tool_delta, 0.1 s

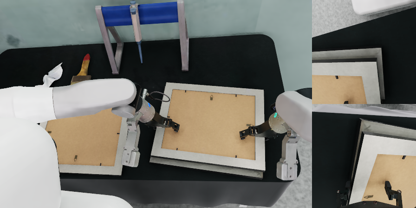R 194 823 351, -26 95 16, -96 -27 -2, 69. L -85 820 399, 31 95 10, -92 27 29, 69. Camera 875, -12 85 51, 99 14 0

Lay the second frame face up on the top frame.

R499520483486484494499 L508484484514486508500
